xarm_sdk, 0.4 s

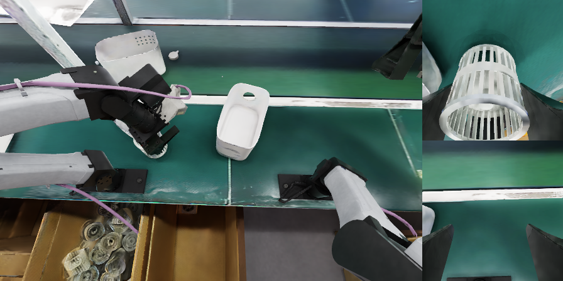R 188 -356 305, 84 -2 -55, -3 -100 0, 87. L 112 184 65, 12 -14 -98, -74 -67 0, 76. Camera -86 -7 558, 39 2 -92, 4 -100 -1
right.set_servo_cartesian([188.5, -356.4, 305.2, -179.8, -57.0, -1.7])
right.set_gripper_position(850)
left.set_servo_cartesian([111.6, 184.3, 65.1, 179.8, -10.7, -47.9])
left.set_gripper_position(738)

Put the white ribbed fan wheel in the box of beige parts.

right.set_servo_cartesian([188.5, -356.4, 305.3, -179.8, -57.0, -1.7])
left.set_servo_cartesian([116.3, 202.6, 116.0, 174.7, -16.0, -31.4])
left.set_gripper_position(599)
